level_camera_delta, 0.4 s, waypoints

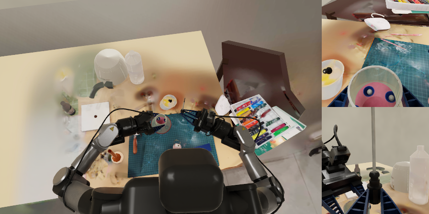R 100 990 393, -91 -14 38, 39 0 92, 14. L -11 1080 387, 86 38 35, 38 0 -93, 59. Camera 1217, -1 92 39, 100 1 0

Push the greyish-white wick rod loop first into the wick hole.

R497503501500500500486 L428356524501500500459
